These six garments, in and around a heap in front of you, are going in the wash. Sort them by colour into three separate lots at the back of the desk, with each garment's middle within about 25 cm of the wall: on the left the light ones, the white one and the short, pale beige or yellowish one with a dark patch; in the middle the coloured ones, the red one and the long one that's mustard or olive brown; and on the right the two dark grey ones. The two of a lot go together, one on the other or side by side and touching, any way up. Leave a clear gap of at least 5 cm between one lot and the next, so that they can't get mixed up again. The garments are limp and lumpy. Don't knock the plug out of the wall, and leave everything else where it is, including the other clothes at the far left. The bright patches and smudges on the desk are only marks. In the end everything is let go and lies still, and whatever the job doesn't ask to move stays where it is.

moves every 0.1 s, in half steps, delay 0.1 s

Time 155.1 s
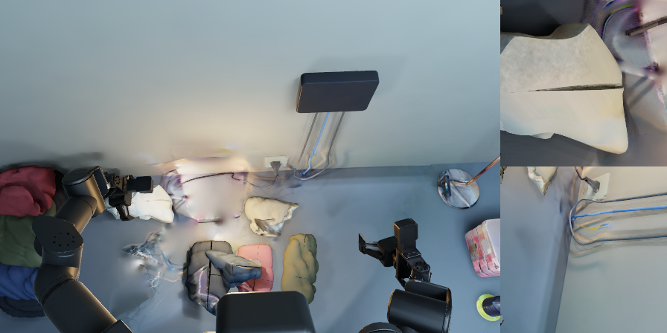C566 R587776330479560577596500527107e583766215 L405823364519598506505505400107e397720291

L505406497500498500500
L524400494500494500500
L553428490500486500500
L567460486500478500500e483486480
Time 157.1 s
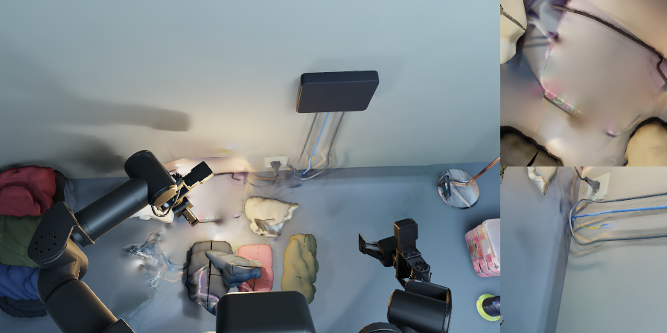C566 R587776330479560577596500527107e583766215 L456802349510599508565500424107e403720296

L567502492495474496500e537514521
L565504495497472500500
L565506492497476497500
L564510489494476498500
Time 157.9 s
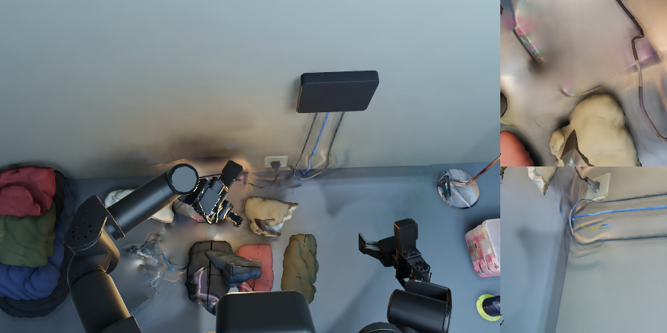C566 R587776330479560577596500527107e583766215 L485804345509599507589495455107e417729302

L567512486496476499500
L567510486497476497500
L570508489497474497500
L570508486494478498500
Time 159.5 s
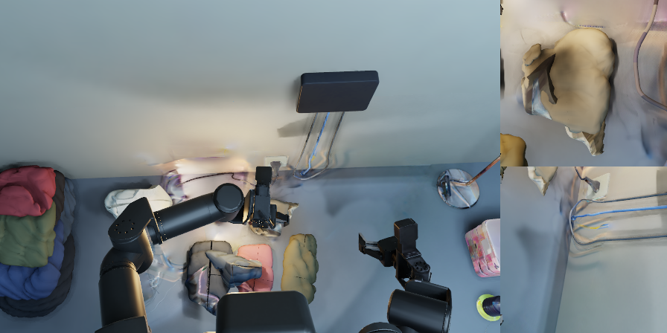C566 R587776330479560577596500527107e583766215 L513808340509600504599492492107e433736304

L503498503
hold
L502498504
L502498504
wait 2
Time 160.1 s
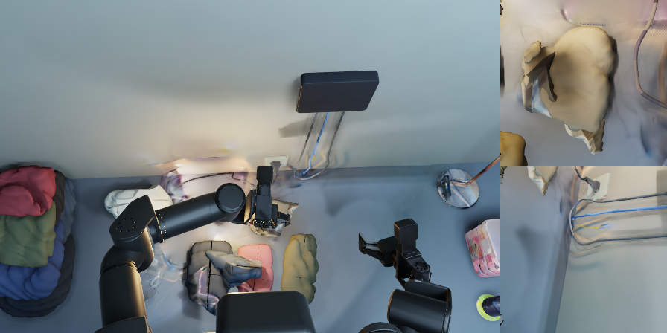C566 R587776330479560577596500527107e583766215 L513808340509600504599492493107e434735305

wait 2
L502522504
L503546505500502500500
L502566504502504501500
L500574506502506501500
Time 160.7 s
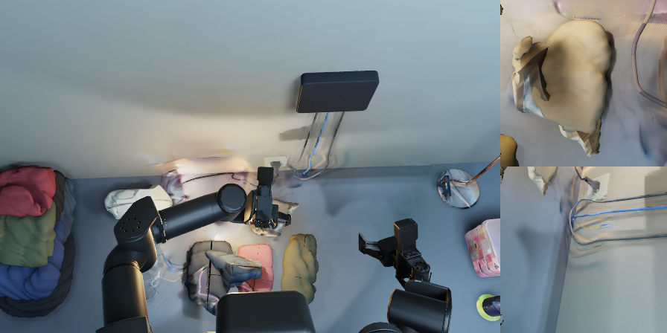C566 R587776330479560577596500527107e583766215 L515817342510599505599491490107e437737305

L500560503
L497558500
L498564499
L497556495
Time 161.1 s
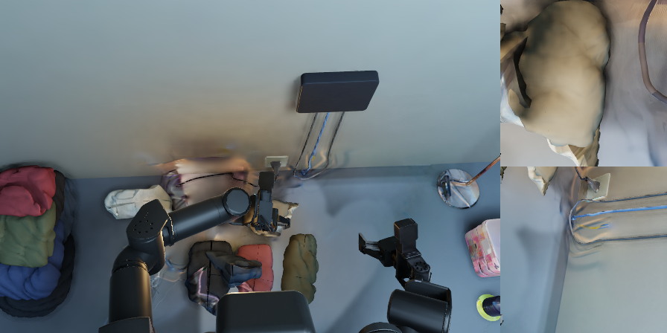C566 R587776330479560577596500527107e583766215 L515827343510599506599491489107e442739304

L497540495
L501532496
L501532493
L504518493497502500487
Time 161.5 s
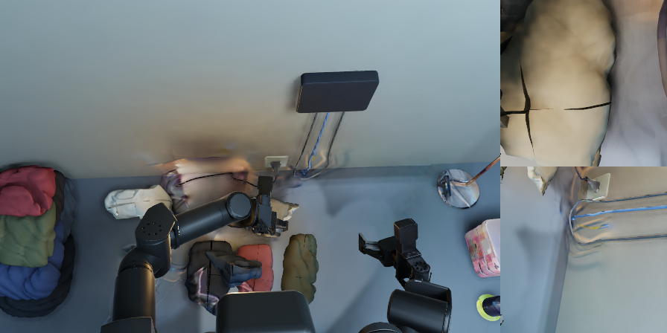C566 R587776330479560577596500527107e583766215 L514834343509599506599491490107e445741303

L501506493497502500487
L501500493498500499474
L501496493498500499475e495508493
L501494493499500502460
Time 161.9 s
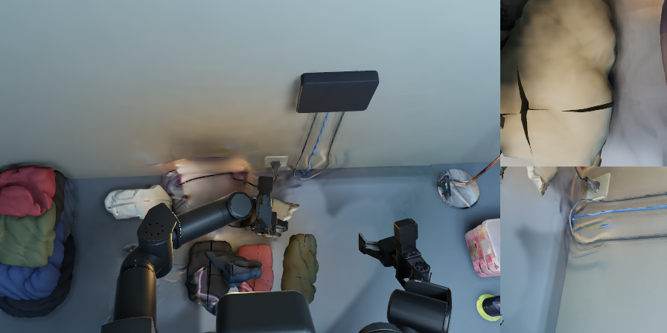C566 R587776330479560577596500527107e583766215 L515833343509599505599491489102e445741303

L498496493499500502462
L497494495500500500460
L494492498500500500460
L492492501499500502460
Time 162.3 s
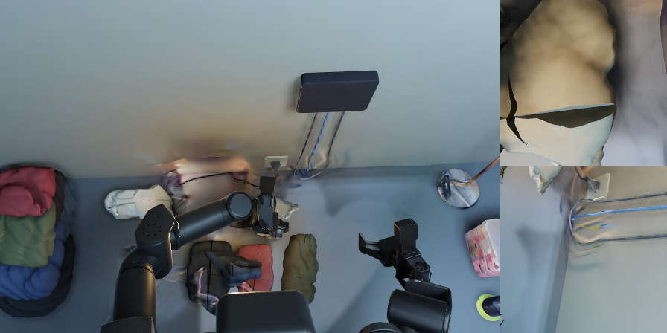C566 R587776330479560577596500527107e583766215 L516830342511599504599490489092e444742303

L489494501500500503460
L487498502500498503460
L494500500499500502460
L500488497500500500460
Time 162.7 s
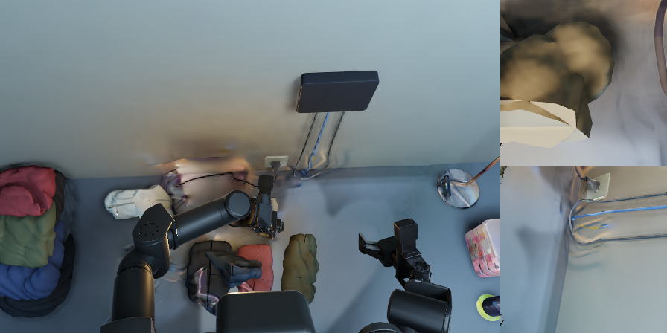C566 R587776330479560577596500527107e583766215 L515830342509599504599491489073e443741303

L498476499500500500460
L500468500500500500460
L500466503
L494458500
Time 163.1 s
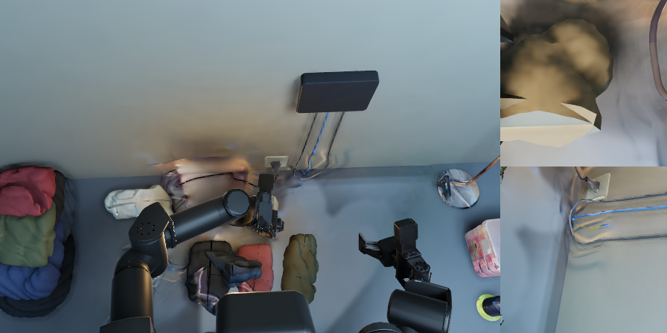C566 R587776330479560577596500527107e583766215 L514824342509600504599492489073e440740303

L487450500
L483438499
L481428497
L484438500
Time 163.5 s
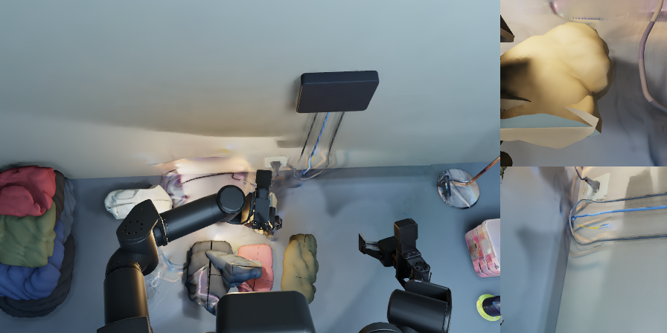C566 R587776330479560577596500527107e583766215 L511813341508600504599492490073e435737304

L489454501
L494476500
L499490502
hold
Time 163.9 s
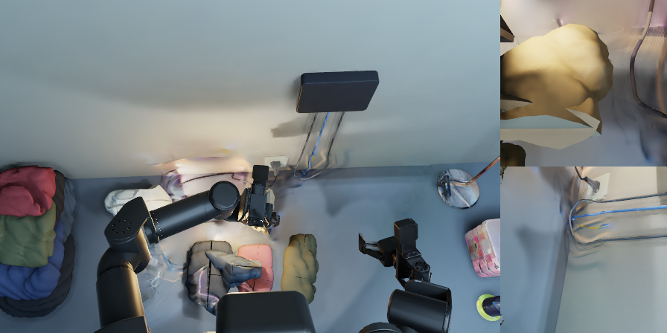C566 R587776330479560577596500527107e583766215 L510808341509600504599492489073e431735304

hold
hold
hold
hold
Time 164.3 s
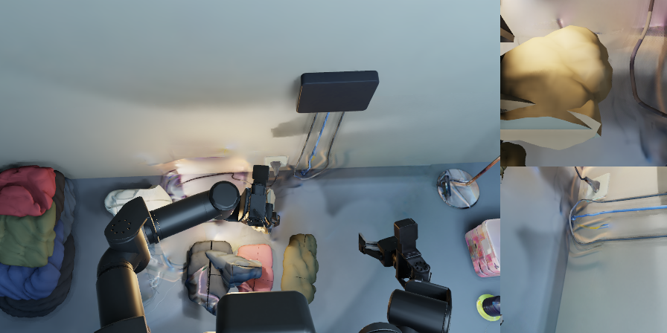C566 R587776330479560577596500527107e585766215 L510807341509600504599492489073e430735304

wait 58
R490502499494494498500 L476498500
R483506499488488495500 L453496502503498500490
R473504501488484492500 L435494505506496500490
R470504501485482493500 L432492502
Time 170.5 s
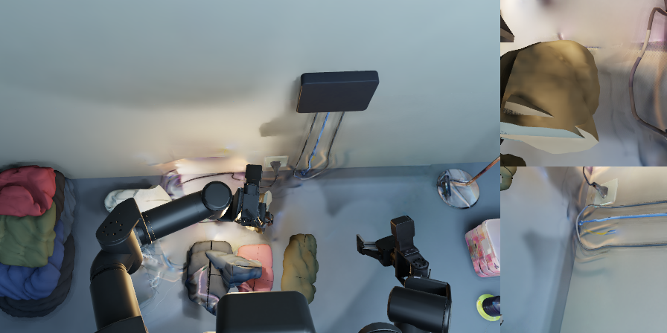C566 R584778330475567570594499534107e591765219 L500807341509599507599492491073e423734302

R470504501485482493500 L434494504504498498490
R472502502485482493500 L432492505506498500490
R469506500484480494500 L429492503506498500490
R469506502485480493500 L428492504
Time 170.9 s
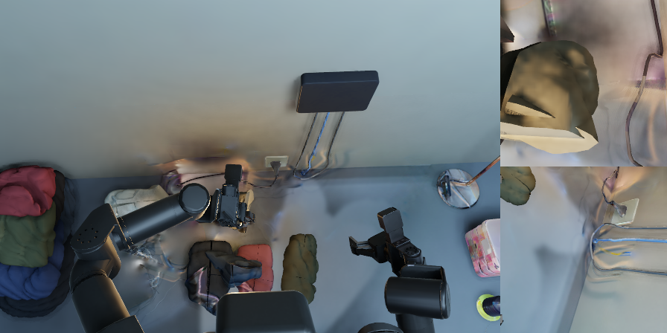C566 R579779329471575559589500545107e600762226 L487805342509599510599492492073e413732298

R482504503491488495500 L456496502
R480504502491488495500 L456494505504498501490
R476510498490482497500 L444492504506498500490
R484504500488490495500 L454496505
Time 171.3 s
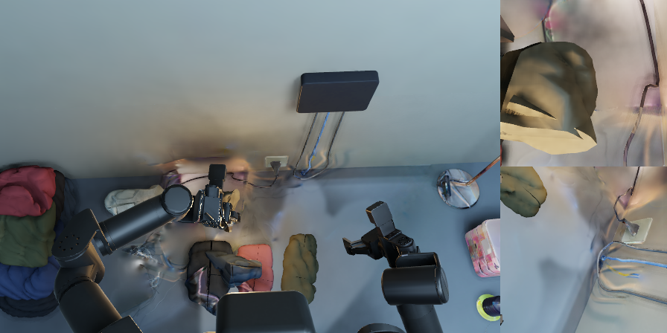C566 R574781329467580550584500555107e608758233 L476804343509599512599492493072e405730294

R484502500485492493500e591416557 L455496504503498500490
R486502498487494494500e588416551 L472496499
R490494499485490490500e592402571 L451498505504498501490
R481490497481486489500e582402586 L444496504504500498490
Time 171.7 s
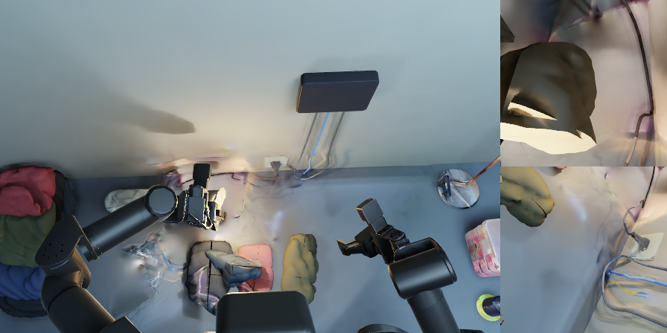C566 R570784329466584542580502560107e617748242 L467804343510598514599491493072e398727289

R476492498479482487500e566404596 L423498507504496501490
R486492501485486490500e545426570 L452498507
R492496506488488490500e523448559 L455498506503498500490
R480504499485484493500 L443498509504498498490
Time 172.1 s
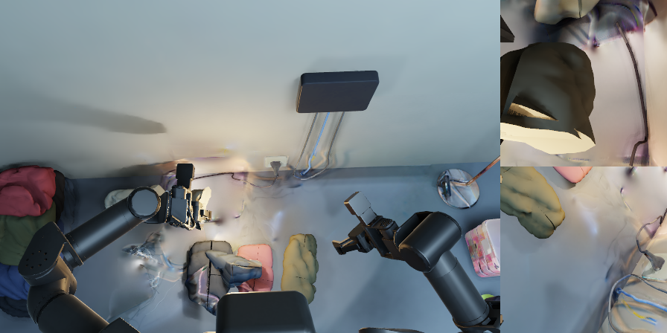C566 R566783328467590530574504567107e625737253 L458804344510598516599491495072e393724284

R474504499485482493500 L421500512506496500490
R483500501491488495500 L453500509
R486502504490488494500e504462545 L450502510504498501490
R479504497485484493500e500456558 L440502512506498500490
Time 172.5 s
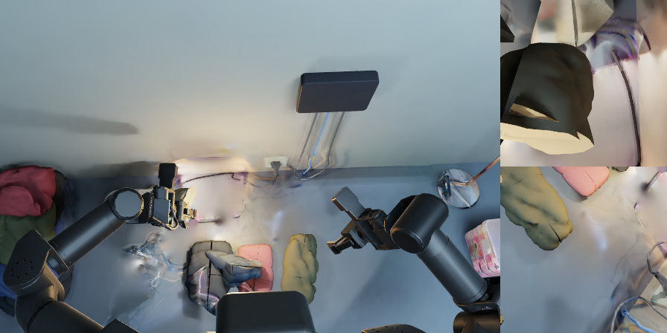C566 R561784327469594516566509575107e625730265 L444804346510597520599491496072e388722279

R476504500485482493500 L420504513504494501490
R486500504491490495500 L454504508e490502484
R476502500495490493500e489478541 L453506509503498500490e493504484
R460506495495486493500e481478550 L443508512504498498490
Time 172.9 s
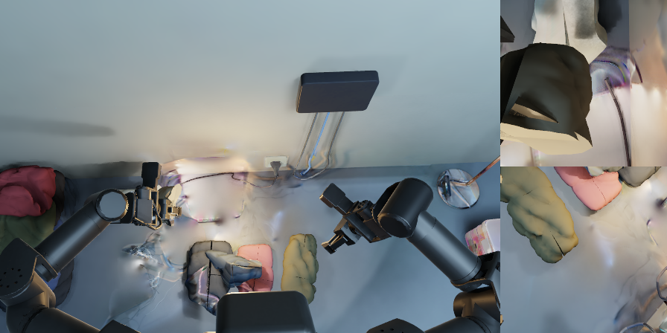C566 R556785326472596507559512580107e622725275 L433805348510597523599490497072e385720275

R448508493494482495500 L420510513504494501490
R469504497495488496500 L451506508
R460506492500490494500 L455506506
R445508487502486494500e469498542 L448508511503498500490
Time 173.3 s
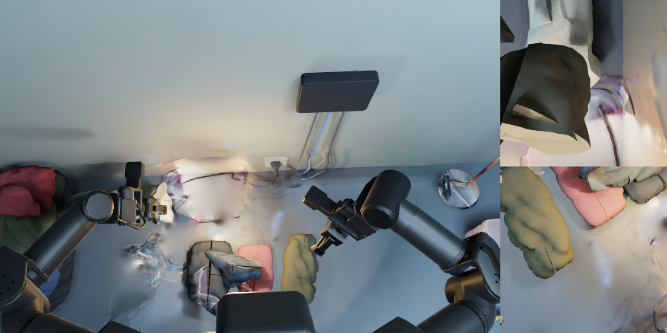C566 R547787324475597503552511585107e617724283 L422806350510596525600490499072e383719272

R428510480501482496500 L430506517504496501490
R454506489503490497500 L454504511
R452508485501488496500 L468508510503498500490
R443508483502486494500e465482544 L472512511
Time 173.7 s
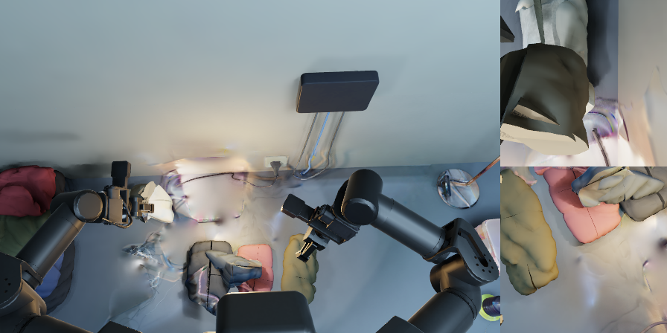C566 R538788322478597502546508589107e611724290 L414807352510596527599490500072e383719271

R429508476501482496500e456476552 L467518508
R459506489502488494500 L478514505500498500490
R454506487501488496500 L488516505
R443508483502488494500 L488520508
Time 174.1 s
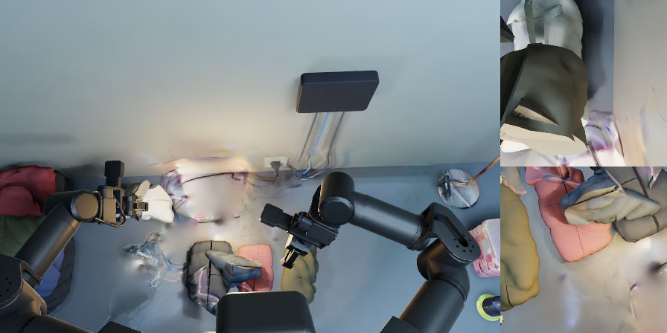C566 R525790317481598501536506593107e602721299 L409811354510596528599490501072e383719272

R430510477502484494500e440474549 L488524508
R455508485501488496500e462464536 L492518506
R458504488502488494500 L495516506
R445506484502486494500 L495518506
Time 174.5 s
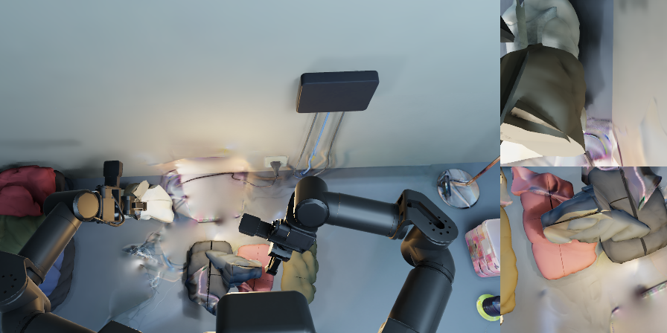C566 R515791314484599501529504596107e593719306 L408813356510596528599490501072e384720273

R429508479501482496500 L495522506
R454506487503490497500e449470525 L496518505
R461506487503492497500e454464523 L499508502500500500527
R464506490502488494500 L500502500500500500527
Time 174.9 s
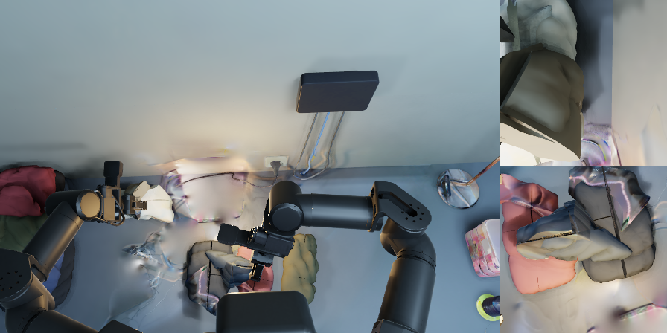C566 R504793311486599501521502598107e581716311 L407816357510595528599490501074e385722275

R459506486501488496500 L498502499500500500523
R468504491503492497500 L498502499500500500507
R474504494501494498500e465476510
R483502496e477472509
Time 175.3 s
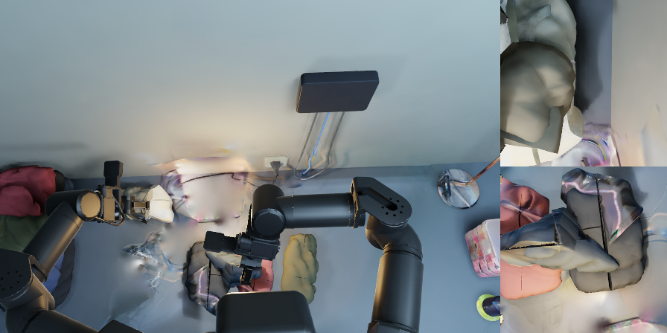C566 R497794308487599499514502599107e573713313 L407816357510595528599490501098e385722275

R490500502503496497500
R489502498
R487502494
R491502498501498498500
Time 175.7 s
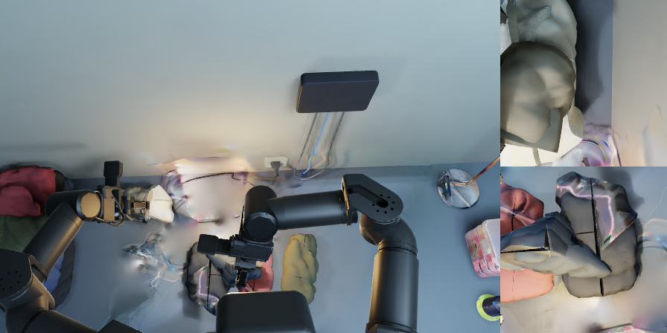C566 R494794308488599500512501599107e569710314 L407816357510595528599490501098e385722274

R491502498e483486504
R490500499501498498500e483484504
R492500501
R493500499500498500500
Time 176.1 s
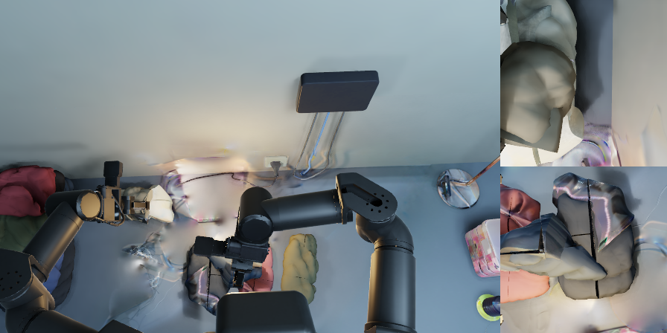C566 R492794307489599501511500599107e567709315 L407816357510595528599490501098e385722274

hold
hold
hold
hold
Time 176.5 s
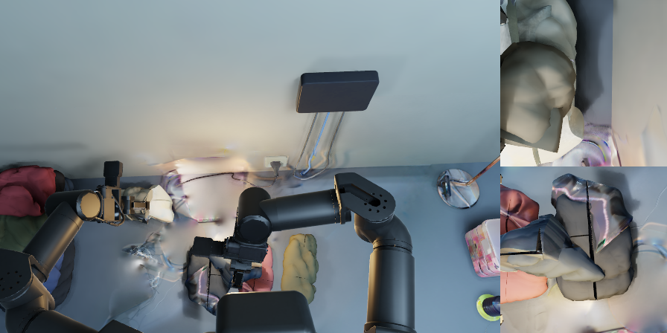C566 R492794307489599501510500599107e566710315 L407816357510595528599490501098e385721274

R496520499 L500482494
R491538498 L496464489
R488560492498498499500 L495446490500500500509
R485570493 L497440492502500501509
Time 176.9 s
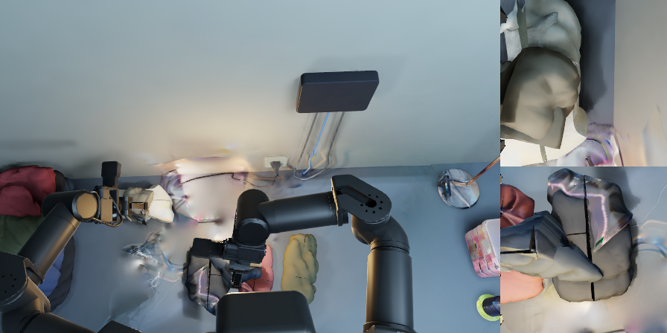C566 R490801308489599502509499600107e564713314 L406811354509596527599490501100e383719272

R488558490 L501450496503500500507
R492552491 L502446489
R491554495498498499500 L503436479
R495554493 L501436483
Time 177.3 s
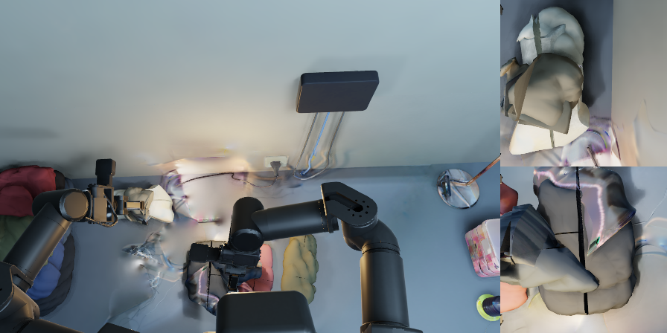C566 R488812307489599501508500600107e560720313 L406800351509596528599490501107e380714267

R497546495e496542486 L506446471499498504500
R500544497e500544484 L511448457498494509500
R498540490 L515454455499496507500
R500534494 L515458452499496507500
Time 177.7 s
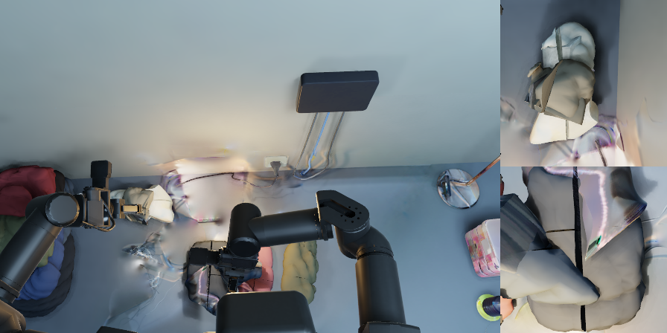C566 R487821307490599501508500600107e559726310 L407790343504596527600495505107e377709260

R501532496 L516460445501494508500
R503522497 L513472464500496506500
R501520496e503522490 L512484474
R498524499e502526489 L510484477500498503500
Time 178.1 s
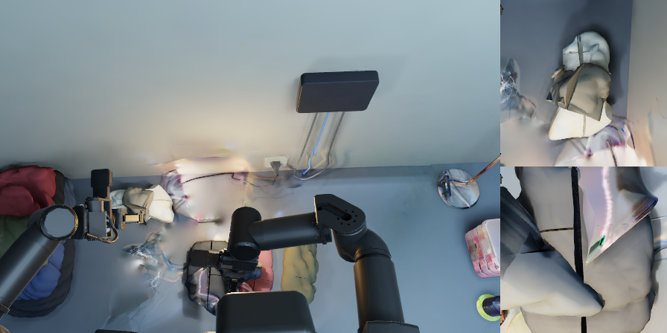C566 R488826307490599501508500600107e558729309 L409785335499597526600499508107e375706254

R500518494499500502487 L504488483
R501506496499500502487 L504496495
R501500498500500500489
R501502498
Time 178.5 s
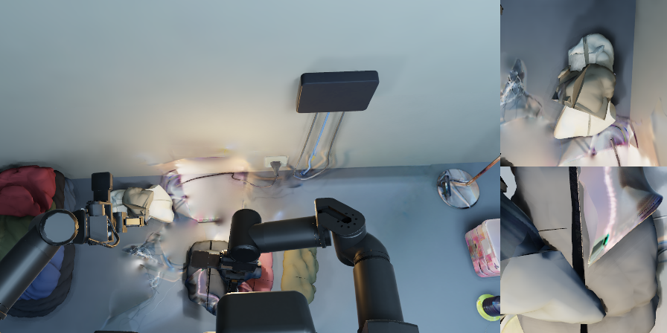C566 R487828306489599501508500600095e558732308 L409783333498596526600500509107e375705252

hold
R503502497
hold
R503496497498500499483
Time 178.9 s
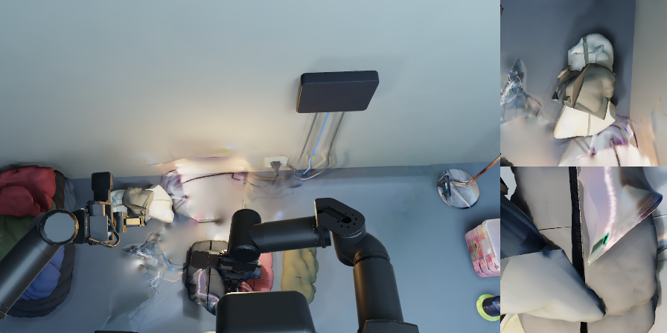C566 R487828306489599501508500600094e558732308 L410783333498596526600500509107e375705252

R501492498498500499483
R501484496497500500465
R501478498500500500470
R499482504502500501460
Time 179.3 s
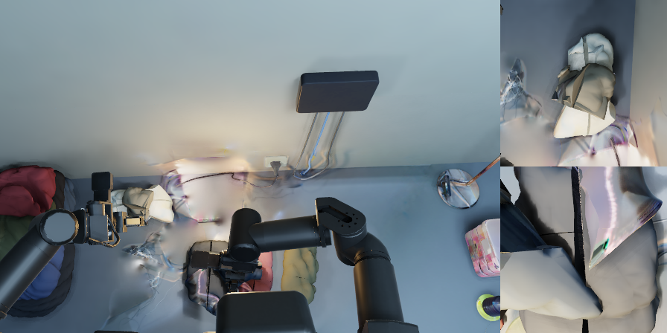C566 R488825305490600500508501600085e559731308 L410783333498596526600500509107e375705252

R496492505502500501460
R498496506502500501460
R496496505
R496496505
